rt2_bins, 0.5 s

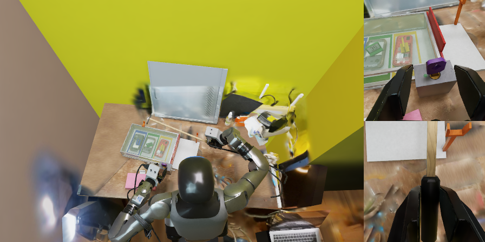R 309 -97 131, 13 48 -87, 94 -33 -4, 18. L 201 158 116, 81 -40 -44, -45 -89 -1, 48. Camera -143 41 1156, 50 1 -87, -3 -100 -2

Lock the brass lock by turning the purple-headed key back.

0 142 147 129 131 127 129 255 128 127 128 128 128 127 106
